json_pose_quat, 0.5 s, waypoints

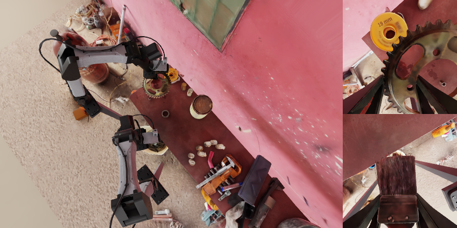R 131 -109 84, 16 -13 -98, -48 -88 4, 47. L 406 139 95, 26 -19 -95, -62 -78 -1, 51. Camera 225 -215 946, 12 14 -98, 77 -64 0
{"right": {"position": [0.131, -0.109, 0.084], "rotation": [0.046, 0.964, -0.244, 0.095], "gripper": 0.047}, "left": {"position": [0.406, 0.139, 0.095], "rotation": [0.047, 0.931, -0.326, 0.154], "gripper": 0.051}}

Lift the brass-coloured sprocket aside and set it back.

{"right": {"gripper": 0.004}, "left": {"position": [0.452, 0.155, 0.081], "rotation": [0.049, 0.933, -0.329, 0.135], "gripper": 0.008}}
